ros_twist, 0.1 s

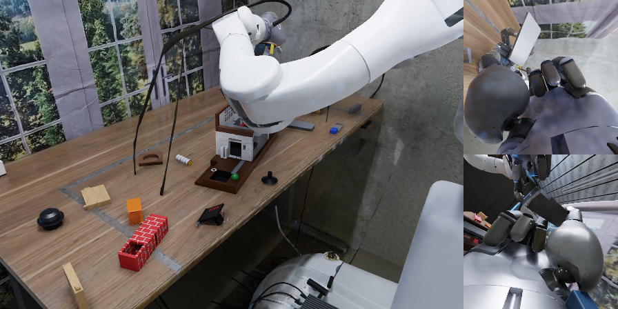R 583 -146 284, -4 53 85, -16 -84 52, 50, tips -74 -131 231, -74 -195 231, -38 -144 129, -10 -143 128, 2 -156 117. L 524 -97 300, 76 -38 -53, -11 -87 48, 66, tips -73 126 224, -73 206 224, -30 148 125, -9 148 127, 6 160 114. Camera -58 863 550, 51 -71 -48, -81 -58 0

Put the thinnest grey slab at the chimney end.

right_twist: {linear: {x: 0.000, y: 0.000, z: 0.000}, angular: {x: 0.00, y: 0.00, z: 0.00}}
right_gripper: {position: 0.037}
right_thumb: {thumb_x: 0.000, thumb_y: 0.000, thumb_z: 0.000}
right_index: {index_x: 0.000, index_y: 0.000, index_z: 0.000}
right_middle: {middle_x: 0.000, middle_y: 0.000, middle_z: 0.000}
right_ring: {ring_x: 0.000, ring_y: 0.000, ring_z: 0.000}
right_little: {little_x: 0.000, little_y: 0.000, little_z: 0.000}
left_twist: {linear: {x: -0.007, y: -0.071, z: -0.026}, angular: {x: 0.00, y: 0.00, z: 0.00}}
left_gripper: {position: 0.065}
left_thumb: {thumb_x: 0.000, thumb_y: 0.000, thumb_z: 0.000}
left_index: {index_x: 0.000, index_y: 0.000, index_z: 0.000}
left_middle: {middle_x: 0.000, middle_y: 0.000, middle_z: 0.000}
left_ring: {ring_x: 0.000, ring_y: 0.000, ring_z: 0.000}
left_little: {little_x: 0.000, little_y: 0.000, little_z: 0.000}
